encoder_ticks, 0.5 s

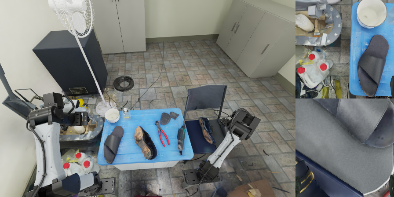R joints -49 138 94 -38 -1 2, 312 -661 129, 11 -10 -99, -78 -63 -3, 97. L joints 14 77 98 -84 6 12, 271 359 508, 47 1 -88, 2 -100 -1, 98. Camera -110 9 1090, 65 -4 -76, -9 -100 -2
1492,3616,3116,1621,2033,2076,97,2204,2919,3169,1087,2114,2180,98

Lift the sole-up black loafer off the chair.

1611,3550,3065,1419,2068,1709,98,2204,2919,3169,1087,2114,2180,98
